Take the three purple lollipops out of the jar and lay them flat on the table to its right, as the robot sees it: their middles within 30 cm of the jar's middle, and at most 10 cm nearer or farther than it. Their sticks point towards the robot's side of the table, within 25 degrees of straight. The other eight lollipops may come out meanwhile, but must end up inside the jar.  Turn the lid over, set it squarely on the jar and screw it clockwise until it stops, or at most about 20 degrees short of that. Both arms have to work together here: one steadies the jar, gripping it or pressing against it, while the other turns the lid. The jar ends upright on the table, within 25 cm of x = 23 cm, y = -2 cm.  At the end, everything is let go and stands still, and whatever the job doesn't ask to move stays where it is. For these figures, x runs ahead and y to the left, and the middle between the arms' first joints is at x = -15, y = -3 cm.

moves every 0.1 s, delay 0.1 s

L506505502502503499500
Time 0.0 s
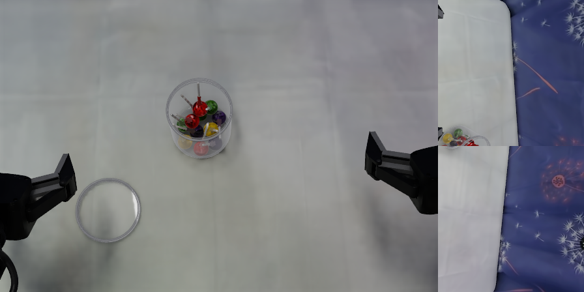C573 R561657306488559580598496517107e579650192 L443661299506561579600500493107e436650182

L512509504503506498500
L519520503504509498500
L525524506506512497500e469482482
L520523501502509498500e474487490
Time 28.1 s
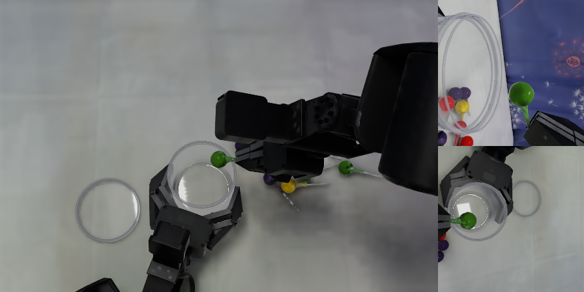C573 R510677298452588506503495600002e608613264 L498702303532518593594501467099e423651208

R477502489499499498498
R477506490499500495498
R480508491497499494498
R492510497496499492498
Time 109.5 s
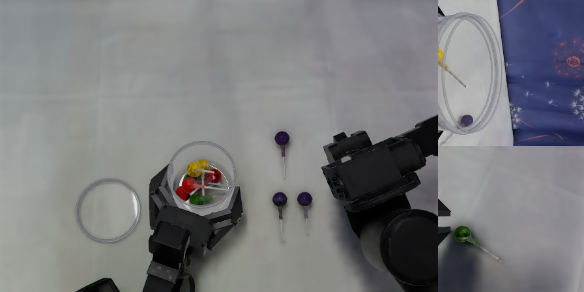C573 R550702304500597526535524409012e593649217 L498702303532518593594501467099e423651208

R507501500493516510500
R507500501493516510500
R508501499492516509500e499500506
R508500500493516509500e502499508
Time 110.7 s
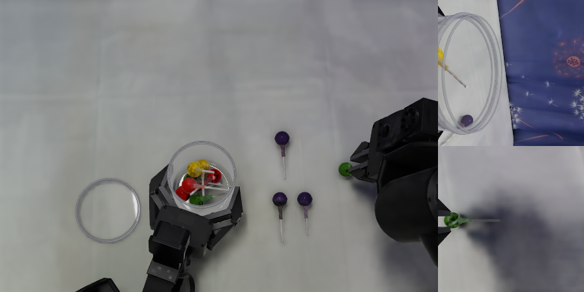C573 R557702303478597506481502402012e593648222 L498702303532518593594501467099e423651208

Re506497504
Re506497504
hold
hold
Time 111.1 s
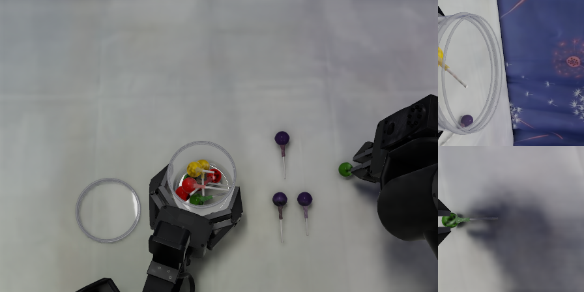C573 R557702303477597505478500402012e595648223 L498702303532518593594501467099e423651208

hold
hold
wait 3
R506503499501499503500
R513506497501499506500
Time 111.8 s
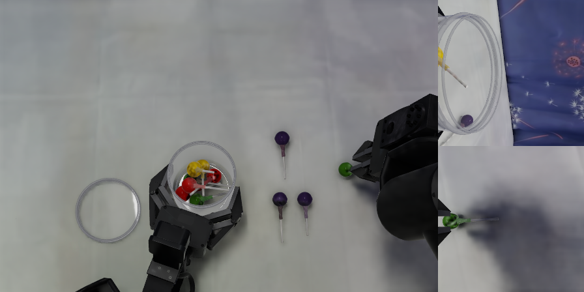C573 R557702304475597506479501402012e596647222 L498702303532518593594501467099e423651208

R517516496501499505500
R513525497501499504500e517492494
R507524496e515492500
R505519497
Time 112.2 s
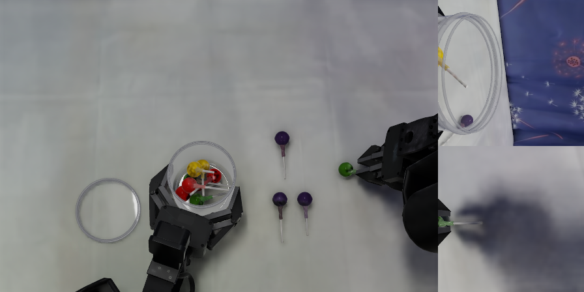C573 R561708304468595508480501402012e599646219 L498702303532518593594501467099e423651208

R499511499
R499506499
R499502499500500501487e506496503
R499501499500500501487e506496503
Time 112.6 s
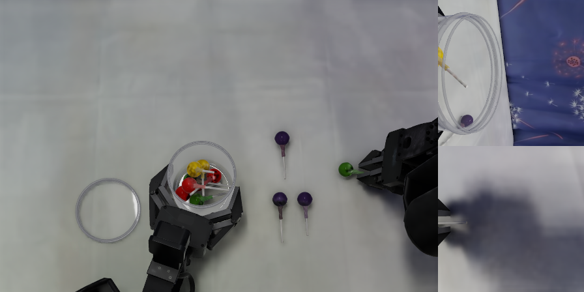C573 R561712303468595507480501402009e600645220 L498702303532518593594501467099e423651208

R502501499499499499494
hold
hold
hold
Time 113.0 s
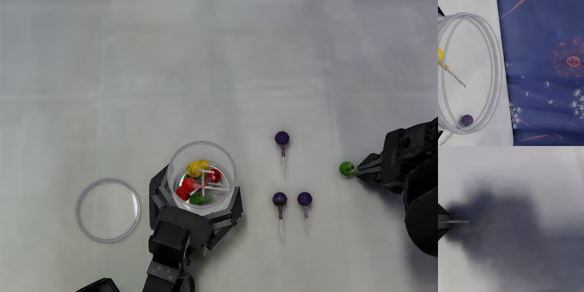C573 R561712303468595507481500402003e602644221 L498702303532518593594501467099e423651208

R501496499
R501491500
R499474500502495500498
R500461501504491499498
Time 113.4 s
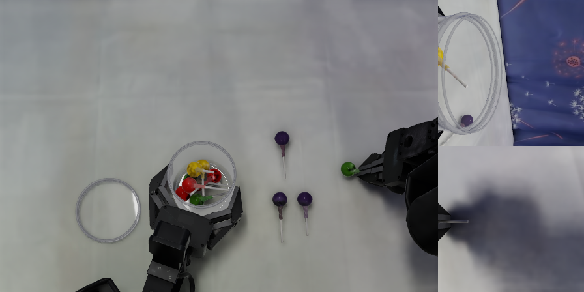C573 R561710303468595506482500402003e603643221 L498702303532518593594501467099e423651208

R501465502505490499498e525481505
R500475501504491499498e524481506
R500487500502495499498
R498495500
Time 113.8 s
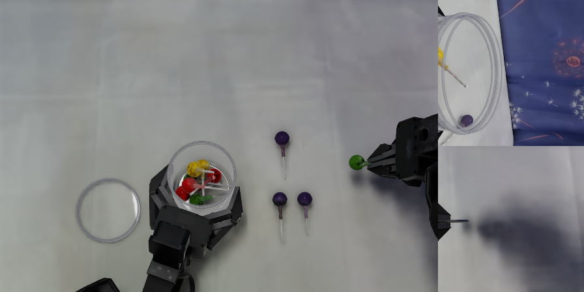C573 R562698303469595507493505400003e611638222 L498702303532518593594501467099e423651208

R498499500
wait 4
R494497499502496499498
R489494499504493497498
R480490499506488496498
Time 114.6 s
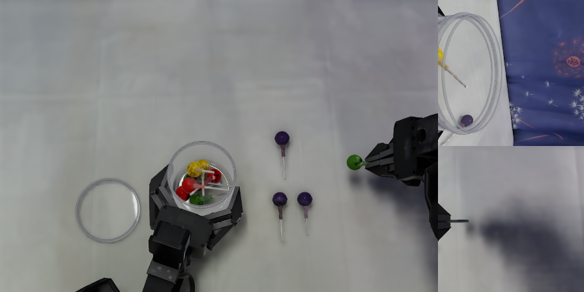C573 R560696303470595508499508400003e612636224 L498702303532518593594501467099e423651208

R473488499507483495498e508490515
R471487499508482495498e509489518
R472486500509482495498
R471486500509482495498
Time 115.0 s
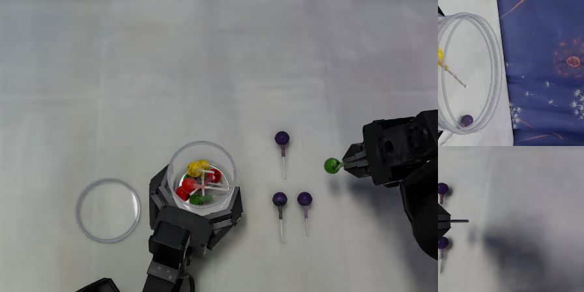C573 R549691302474596513524519405003e613634229 L498702303532518593594501467099e423651208

R471487499508482495498
R471487499508482495498
R470486499508483495498e498495521
R469486499508483495498e497494523
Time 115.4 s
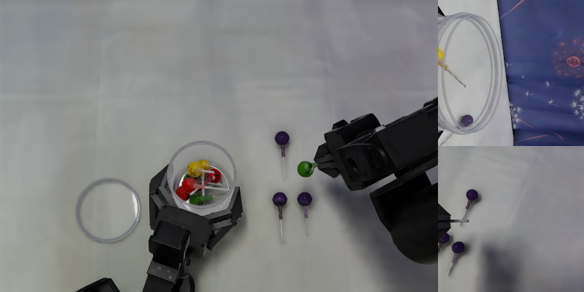C573 R537686301477596517548526416003e612634234 L498702303532518593594501467099e423651208

R471485500509482495498
R471486500508482495498
R470486499508482495498
R470486500508482495498
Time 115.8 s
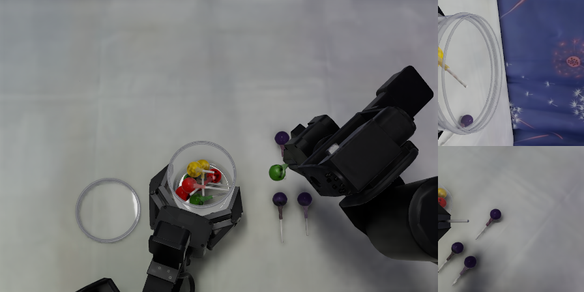C573 R527681301480595523567531433003e609632242 L498702303532518593594501467099e423651208

R470486500508482495498e490495524
R469488500509483495498e489493525
R469490501509483495498
R468494499508482495498
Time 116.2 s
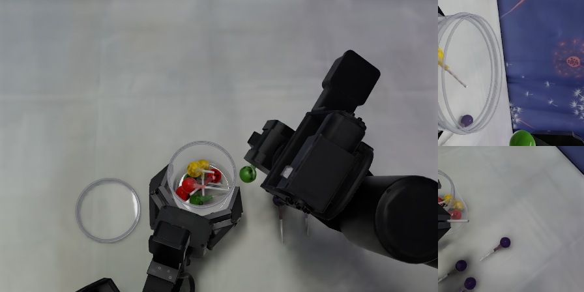C573 R514676300480593530585532459003e604631251 L498702303532518593594501467099e423651208

R469498500508482495498
R468500500508483495498
R468499500508483495498
R472507500507485496498e483494520
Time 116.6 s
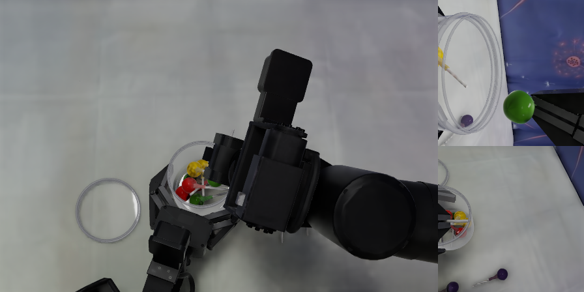C573 R501675299478591535595528486003e597631258 L498702303532518593594501467099e423651208

R476515501507487497498e486495516
R488527501504493497498
R495534500
R500536499
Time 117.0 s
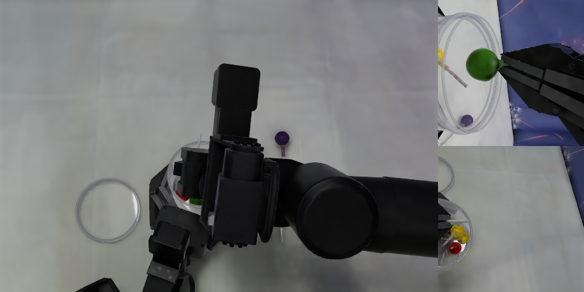C573 R495683299476589538596526498003e592631261 L498702303532518593594501467099e423651208

R499531497
R499526498
R499514499500500500514
R500503499500500500508
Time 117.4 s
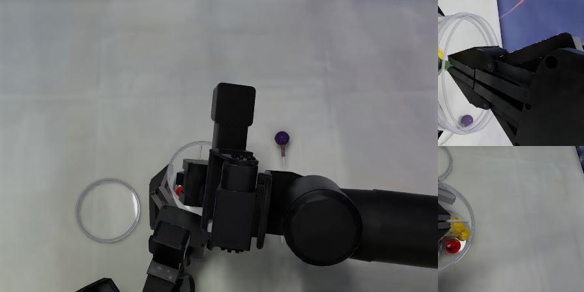C573 R495694299477590538597526498003e591633259 L498702303532518593594501467099e423651208

R499481500500500500505
R499463500
R498459503
R498466503
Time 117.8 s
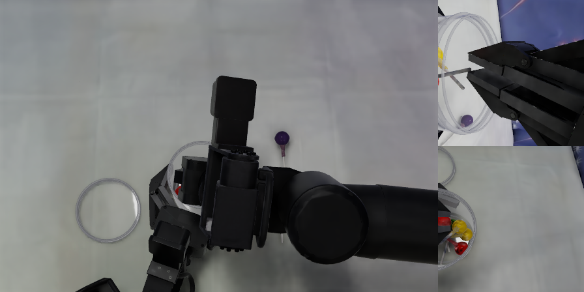C573 R495686298478590537597525498010e592632260 L498702303532518593594501467099e423651208

R499482502
R500493502
hold
hold
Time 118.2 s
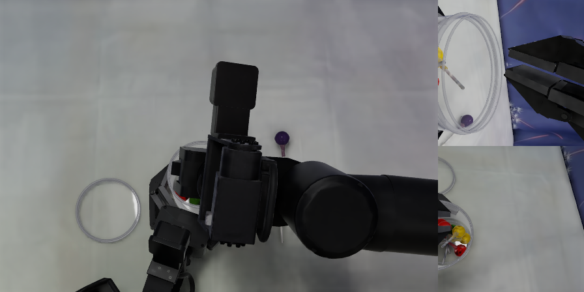C573 R495679299477590538597526498010e592630262 L498702303532518593594501467099e423651208

hold
hold
L500500499500500500514
L500500499500500500509
L500500499500500500507
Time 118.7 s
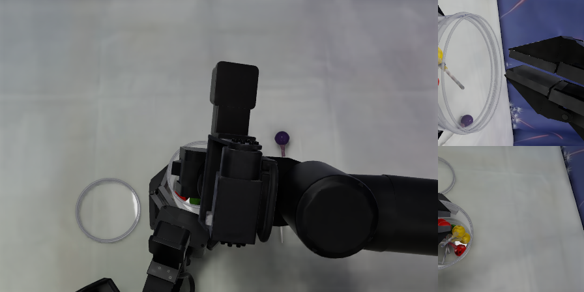C573 R495679299477590538597526498010e592630262 L498702303532518593594501467102e423651208

hold
L497500492
L494499486
L489498477500496499500
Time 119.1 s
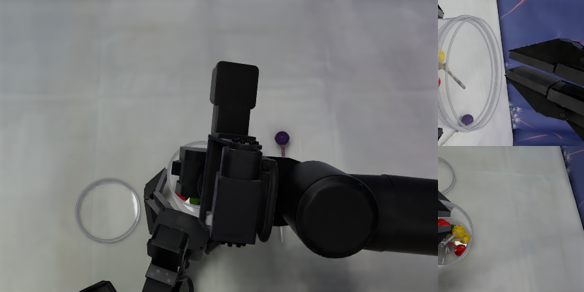C573 R495679299477590538597526498010e592630262 L497702301532518593595501467107e422651207

L485495471500492499500
L489497475499494500500
L486496481495491500500
L479495482491487501500
